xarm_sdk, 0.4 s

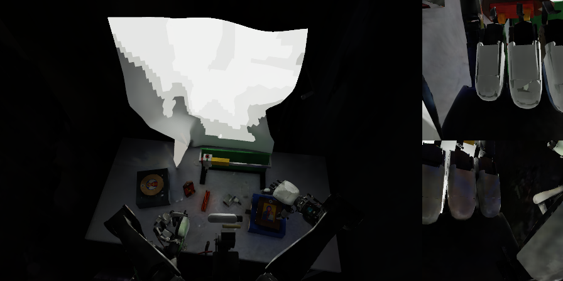R 310 -235 187, -18 70 -69, -83 -49 -28, 96, tips 38 133 71, 41 7 80, 26 76 7, 41 75 -8, 54 72 -21. L 296 244 58, 41 45 -79, 74 -67 0, 46, tips 45 -106 69, 44 -34 73, 25 -71 7, 30 -78 -18, 50 -69 -22. Camera -93 22 1288, 56 0 -83, -2 -100 -2
right.set_servo_cartesian([310.3, -234.9, 187.1, -157.8, 41.8, -44.1])
right.set_gripper_position(850)
right.move_thumb(38.1, 133.3, 70.7)
right.move_index(40.7, 7.2, 79.8)
right.move_middle(26.1, 75.7, 6.5)
right.move_ring(40.7, 74.5, -7.5)
right.move_little(54.4, 72.2, -21.2)
left.set_servo_cartesian([296.1, 244.2, 57.9, 179.8, -37.9, 48.1])
left.set_gripper_position(413)
left.move_thumb(44.5, -105.6, 69.3)
left.move_index(44.1, -34.4, 72.7)
left.move_middle(25.4, -71.1, 6.6)
left.move_ring(30.0, -77.8, -17.5)
left.move_little(50.5, -69.0, -21.6)

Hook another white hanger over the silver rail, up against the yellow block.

right.set_servo_cartesian([310.3, -234.8, 187.2, -157.8, 41.8, -44.1])
left.set_servo_cartesian([295.1, 243.4, 39.3, 179.9, -37.4, 48.1])
left.set_gripper_position(467)
left.move_index(44.2, -35.0, 72.5)
